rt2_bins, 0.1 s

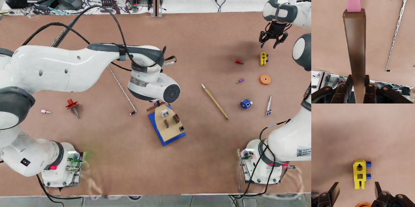R 620 -675 95, -28 -9 -96, -17 -98 14, 63. L 388 75 224, 65 31 -69, -44 90 -1, 22. Camera -85 18 1042, 34 0 -94, -1 -100 -1

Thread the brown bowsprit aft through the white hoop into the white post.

0 128 128 128 128 128 128 65 128 128 128 128 128 128 255
